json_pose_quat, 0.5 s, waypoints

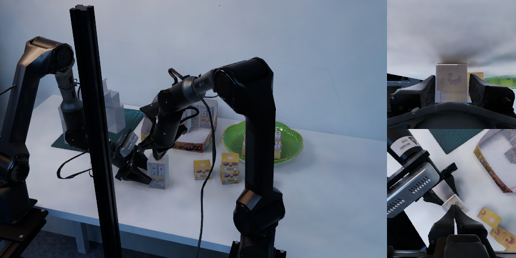R 233 7 101, 23 31 -92, 82 -57 1, 0. L 231 33 31, 6 -86 -50, 100 7 -1, 47. Camera -732 -358 803, 82 23 -52, 26 -96 0
{"right": {"position": [0.233, 0.007, 0.101], "rotation": [0.086, -0.869, -0.454, -0.175], "gripper": 0.000}, "left": {"position": [0.231, 0.033, 0.031], "rotation": [0.363, 0.591, 0.634, -0.342], "gripper": 0.047}}

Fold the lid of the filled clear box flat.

{"right": {"position": [0.229, 0.006, 0.088], "rotation": [0.086, -0.870, -0.455, -0.169]}, "left": {"position": [0.232, 0.032, 0.033], "rotation": [0.365, 0.589, 0.634, -0.343], "gripper": 0.037}}
